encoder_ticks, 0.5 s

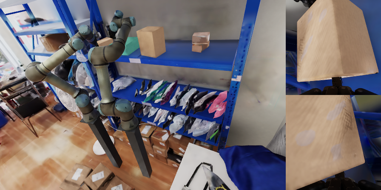R joints 98 -70 52 -92 -50 51, 635 184 92, 16 68 -71, 52 55 65, 0. L joints 47 -119 101 -92 -44 -168, 459 229 90, 67 36 -65, -42 -54 -73, 0. Camera -687 -790 470, 70 40 -59, 36 -91 -19
3158,1251,2641,1004,1483,2631,0,2586,689,3195,997,1550,142,0

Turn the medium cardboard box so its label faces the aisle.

3157,1272,2617,1044,1528,2531,0,2546,721,3140,1137,1564,-40,0
